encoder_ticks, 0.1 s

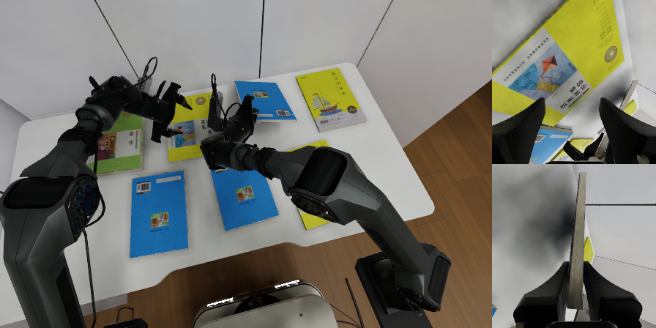R joints 42 144 -104 -71 71 29, 487 -108 87, 66 -58 -47, 37 -28 88, 18. L joints -10 141 -117 -29 55 -47, 525 99 81, 21 -46 -86, 69 -56 46, 69. Camera 93 9 664, 39 -9 -92, -23 -97 0
2524,3686,861,1239,2861,2384,18,1932,3655,714,1723,2673,1518,69

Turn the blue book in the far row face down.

2520,3701,838,1321,2829,2315,34,1934,3658,712,1723,2678,1517,70
